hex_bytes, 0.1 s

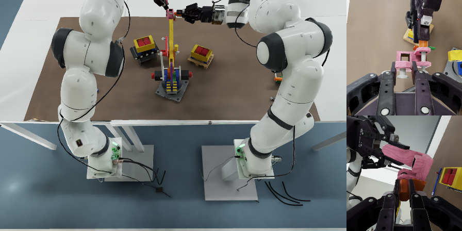R 17 684 885, -100 -5 2, -4 95 30, 17. L -49 662 917, 48 88 0, 0 0 -100, 27. Camera 982, -2 91 42, 100 2 0

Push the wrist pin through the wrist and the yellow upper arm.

8038037FA802803821FEF800800800800800800FFF
